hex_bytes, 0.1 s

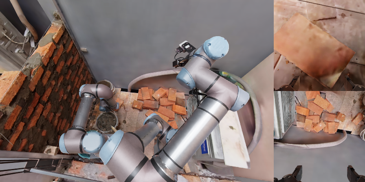R 262 571 486, 0 87 50, -100 1 -3, 88. L -347 1575 650, 18 98 1, 8 0 -100, 88. Camera 1615, -1 87 49, 100 1 0

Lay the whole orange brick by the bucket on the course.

80080080080080080000080680384A800800800000
